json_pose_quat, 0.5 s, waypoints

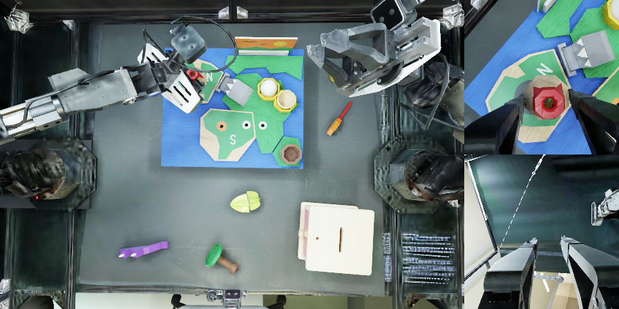R 162 -117 473, 18 92 34, -14 37 -92, 22. L 216 87 169, 34 -40 -85, -74 -67 3, 42. Camera 6 -14 861, 5 2 -100, 0 -100 -2
{"right": {"position": [0.162, -0.117, 0.473], "rotation": [0.819, -0.562, 0.116, 0.007], "gripper": 0.022}, "left": {"position": [0.216, 0.087, 0.169], "rotation": [0.121, 0.882, -0.385, 0.245], "gripper": 0.042}}

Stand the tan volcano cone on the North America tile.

{"right": {"position": [0.162, -0.117, 0.472], "rotation": [0.819, -0.562, 0.117, 0.007], "gripper": 0.021}, "left": {"position": [0.225, 0.100, 0.140], "rotation": [0.108, 0.890, -0.371, 0.240], "gripper": 0.021}}
